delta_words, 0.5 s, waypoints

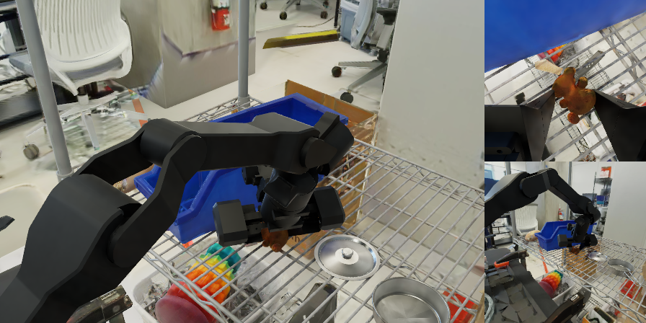R 46 491 557, -11 89 44, 97 0 24, 43. Camera 509, 0 54 84, 100 0 0

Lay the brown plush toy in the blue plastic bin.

R left 6 up 75 near 9 tipaway 3 tipright 9 close 43
